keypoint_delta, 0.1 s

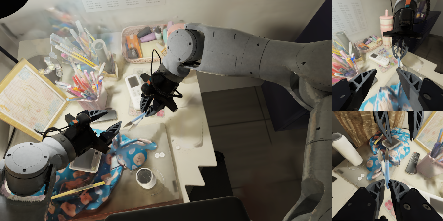R -60 711 284, -49 77 -41, -63 2 78, 11. L -157 664 244, 52 55 65, 78 1 -63, 47. Camera 827, 0 93 38, 100 0 0

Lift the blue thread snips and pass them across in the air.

R496500505498501505511500486 L511504492501502493512503492
